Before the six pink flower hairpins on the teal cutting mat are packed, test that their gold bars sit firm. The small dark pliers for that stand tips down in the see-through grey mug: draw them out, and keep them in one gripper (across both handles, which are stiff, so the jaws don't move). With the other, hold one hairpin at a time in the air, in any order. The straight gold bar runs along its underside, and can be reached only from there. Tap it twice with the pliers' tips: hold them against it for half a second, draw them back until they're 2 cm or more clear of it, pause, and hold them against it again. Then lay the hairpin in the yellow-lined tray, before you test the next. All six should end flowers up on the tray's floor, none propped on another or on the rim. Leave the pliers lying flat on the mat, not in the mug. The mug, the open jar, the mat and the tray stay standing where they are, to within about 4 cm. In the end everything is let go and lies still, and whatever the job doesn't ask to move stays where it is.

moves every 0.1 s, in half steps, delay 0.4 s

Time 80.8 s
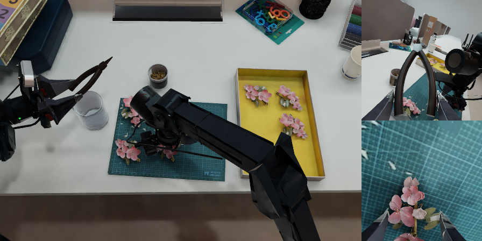C564 R501707331499599512595498530059 L450664348591501541540470413049

R498506501
R498506501
R498506501
R498506501
R498506501
R498492501500496503490
R498476501502494506490
R502448503505488514490
R507422502508484521490
R504434505508488517490
R511444504507484520490
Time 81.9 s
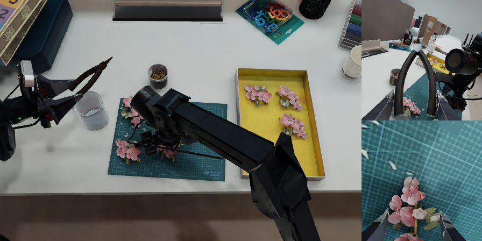C564 R501707331499599511595498531059 L450664348591501541540470413049

R524444502508478524490
R532428509514474532490 L525500494500506500490
R530430513516472535490 L549498485500514500490
R523440508513474530490 L569498478500520500490
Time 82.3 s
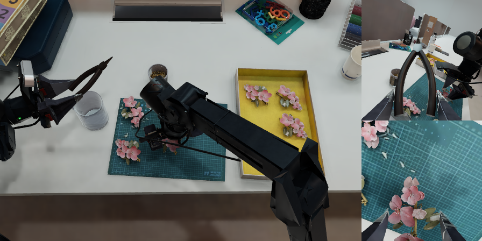C564 R503697331487598514592506539059 L450664348591501541540470413049

R519446506510476527490 L571498474500520500490
R516452501511478524490 L568498477502518499490
R520448503510476527490 L565498473502520499490
R524440505513474530490 L567496472503520500490
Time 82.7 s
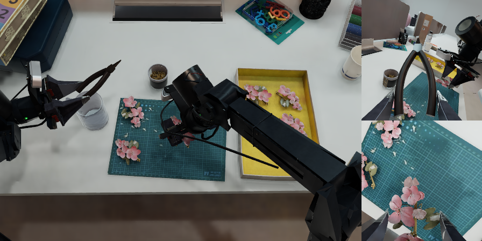C564 R510686334467592518583520552059 L458664346594501534533469411049

R515452504510480523490 L546498481500514500490
R514450499511478524490 L538498481500512500490
R522444499512474529490 L543496477501512502490
R532430503514470535490 L550496473501514502490
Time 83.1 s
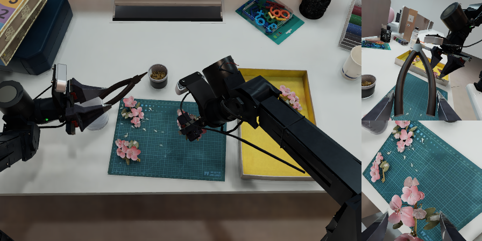C564 R516678335450585518572528563059 L472664341598500520519470407049

R532430499514468535490 L542496476503512500490
R524432495515468536490 L536496481503510500490
R520432493515468536490 L532494483503510500490
R508438491515468536490 L528494487502508499490
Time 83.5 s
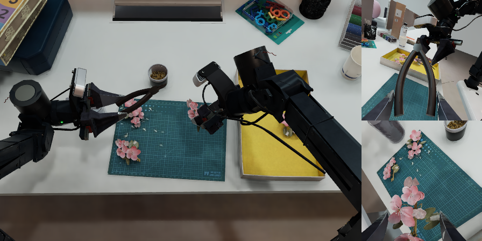C564 R522670337436575516559534574059 L480664336599501511510469406049

R500448490514468535490 L526492491502506499490
R494454489512468536490 L522492496
R493452488513468538490 L520494497
R493452488513470538490 L517494500500500500490
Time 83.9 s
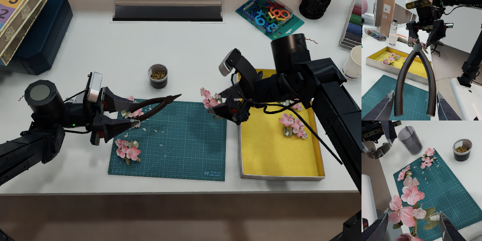C564 R527660338420559510538537585059 L486664332600500504504469405049

R493454488511474534490 L516494501
R493464488506482525490 L510494503
R496470488504488519490 L510494503
R496470491503490518490 L510494503
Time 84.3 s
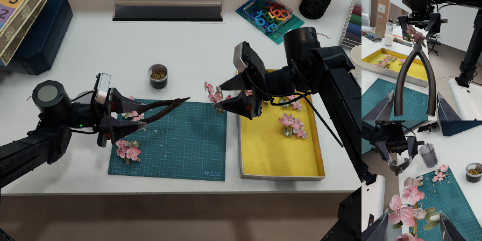C564 R527654338409542499515535593059 L490663331600500502502470405049

R497474492501492514490 L511494504
R497480492500496510490 L511494504
R497482492499498508490 L511494504
R496482495499500508490 L512494503
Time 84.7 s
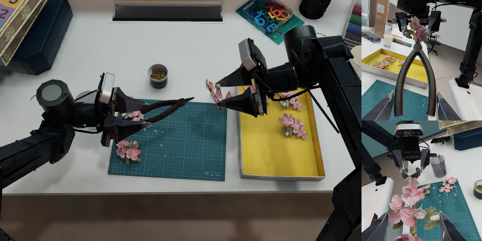C564 R527651338406533492503531595059 L492662331600500502502470405049

R496482495499500508490 L511494504
R496482495499500508490 L511494504
R498484494 L507496502
R499490496 L504498502
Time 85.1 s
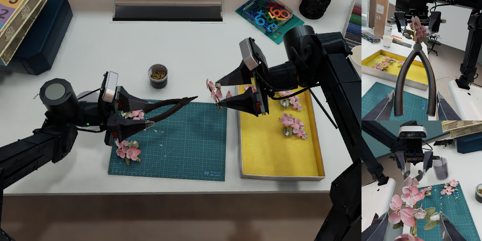C564 R527650338406532491501531595059 L494662331600500502502470405049

R500496497
hold
hold
hold
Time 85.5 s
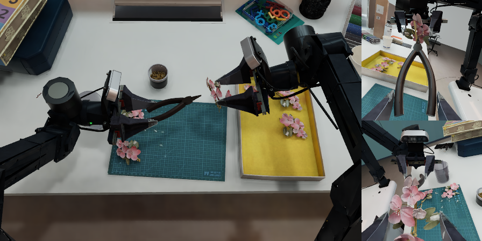C564 R526648337405529491500531595059 L495661331600500502502470405049

hold
hold
hold
L506498501
L510498503
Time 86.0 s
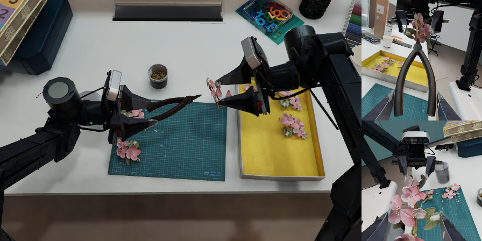C564 R526648337405528491500531595059 L495661332600500502502470405049

L514498505
L514498505
L514498505
L512498503
L510500503
L507498502
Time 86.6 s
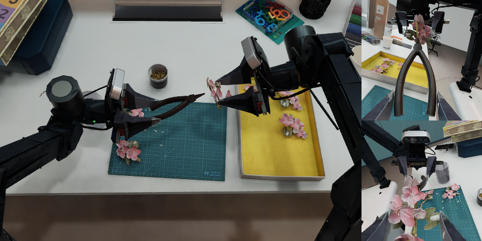C564 R526648337405528491500531595059 L497660332600500502502470405049

L504498502
L504498502
L506498501
L507498502
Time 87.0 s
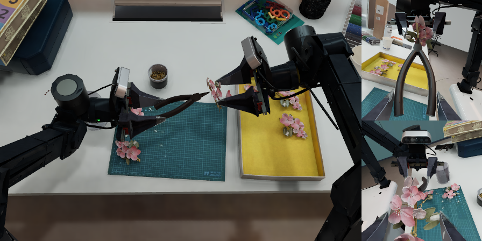C564 R526648337405528491500531595059 L499660333600500502502470405049

L508498501
L500500500
R496500498
R496500498
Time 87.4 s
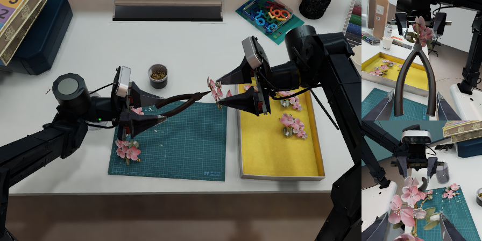C564 R527648337404528491500531595059 L500660333600500502502470405049

hold
hold
hold
hold
hold
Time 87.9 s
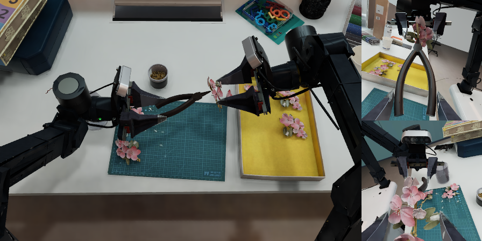C564 R526648337404528491500531595059 L500660333600500502502470405049

L486506498
L469514496
L458516494
R508500507 L456512491
R506500505 L473506490
R504500502 L488500491
L497498492
L497500492
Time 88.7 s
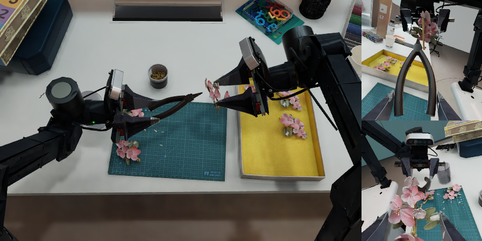C564 R526648337405528490500531595059 L494663333600501504504469405049

L498498494
L496498495
L509494498
L520490500
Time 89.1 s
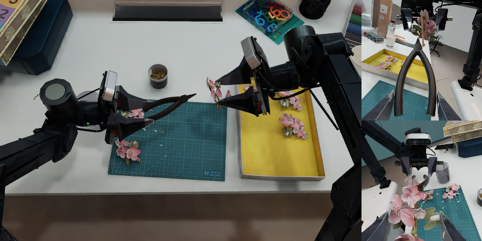C564 R526648337405528491500531595059 L493663333600500504504470405049

L524488505
L515494506
L510496507
L512496506
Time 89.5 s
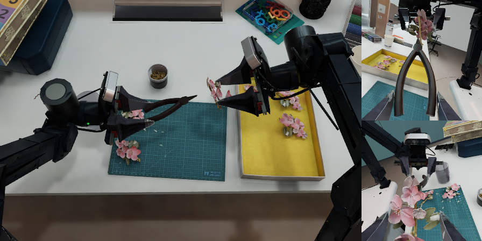C564 R526648337405528491500531595059 L494662332600500501501470405049

L515494506
L515494506
L510498507
L508498507
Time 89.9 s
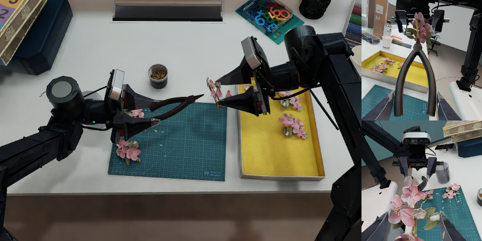C564 R526648337405528491500531595059 L497661332600500501501471404049

L508500507
L506502505
L505502506
L504502505
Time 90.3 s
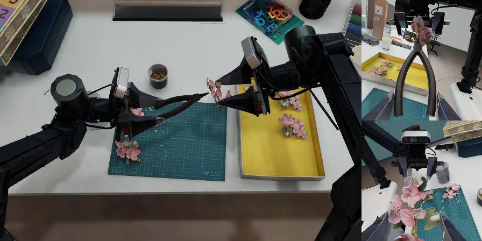C564 R526648337405528491500531595059 L499660332600500501501471404049

L504502505
L502502506
L502502506
L502502503
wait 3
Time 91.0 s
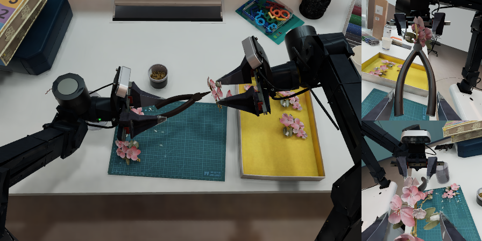C564 R527648337404528491500531595059 L500660333600500501501470405049

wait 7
R511510504498502491490 L477510500
R522520509497506482490 L455520497
R546538521496512475490 L445516497500498500490
R564550529496516471490 L450504497502500499490
R566550528495514474490 L459496499504500499490
R565552526496512475490 L459498499503500500490
R568554527496512475490 L457500500502500499490
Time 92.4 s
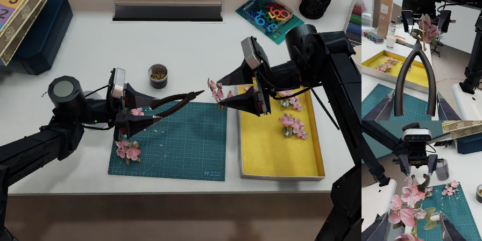C564 R529650338407535493504532595059 L494663335600501507507468405049

R572554529497514472490 L457502500500498500490
R572554529497514472490 L457502500502498499490
R572554529497512472490 L458502501500498500490
R573556527495512474490 L457500500502498499490
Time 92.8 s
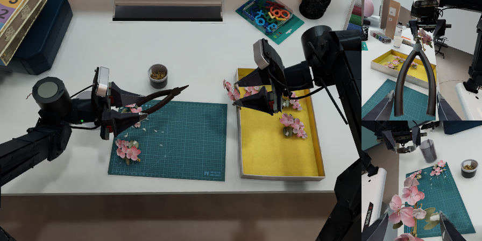C564 R540659342413549499517533593059 L487663337599501511511469405049

R569560525496514471490 L456502501500498500490
R566564525497516470490 L454500502503498500490
R556554521495514474490 L462500499500498500490
R542562516496516471490 L458500501502496499490
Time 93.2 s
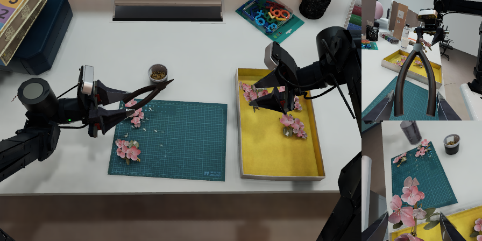C564 R550666346420560503527532591059 L481663339599501517516469406049

R530576510495518466490 L450500503502494499490
R524576509495520461490 L442498506503492500490
R521568512497522460490 L443502508500490500490
R520558510497522460490 L443502508498490501490
